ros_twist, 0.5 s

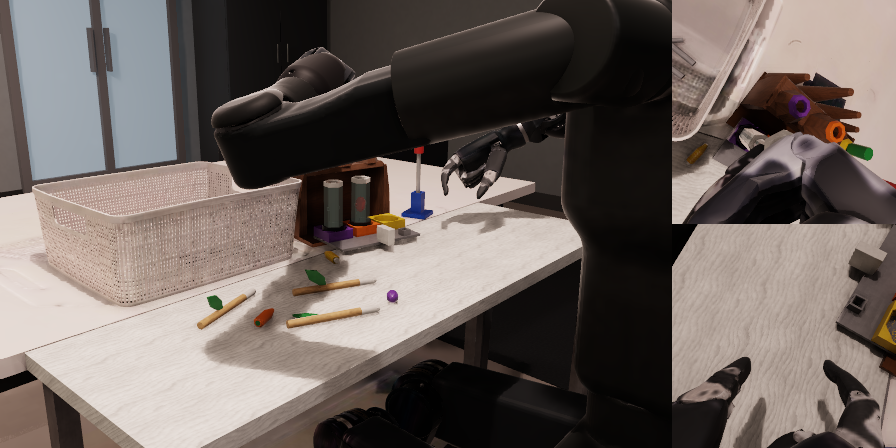R 420 -226 81, -25 63 -74, 93 36 0, 52, tips 6 85 172, 7 156 180, -12 101 122, -23 102 122, -37 101 124. L 556 -2 217, 43 -25 -87, 39 -81 43, 28, tips 29 108 163, 31 160 168, 30 111 106, 50 114 101, 65 118 97. Camera -250 746 357, 69 -67 -28, -70 -72 0

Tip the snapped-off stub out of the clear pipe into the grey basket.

right_twist: {linear: {x: 0.000, y: 0.000, z: 0.000}, angular: {x: 0.00, y: 0.00, z: 0.00}}
right_gripper: {position: 0.058}
right_thumb: {thumb_x: 0.000, thumb_y: 0.000, thumb_z: 0.000}
right_index: {index_x: 0.000, index_y: 0.000, index_z: 0.000}
right_middle: {middle_x: 0.000, middle_y: 0.000, middle_z: 0.000}
right_ring: {ring_x: 0.000, ring_y: 0.000, ring_z: 0.000}
right_little: {little_x: 0.000, little_y: 0.000, little_z: 0.000}
left_twist: {linear: {x: 0.033, y: 0.122, z: -0.013}, angular: {x: -0.27, y: 0.30, z: 0.23}}
left_gripper: {position: 0.000}
left_thumb: {thumb_x: 0.000, thumb_y: 0.000, thumb_z: 0.000}
left_index: {index_x: 0.000, index_y: 0.000, index_z: 0.000}
left_middle: {middle_x: 0.000, middle_y: 0.000, middle_z: 0.000}
left_ring: {ring_x: 0.000, ring_y: 0.000, ring_z: 0.000}
left_little: {little_x: 0.000, little_y: 0.000, little_z: 0.000}
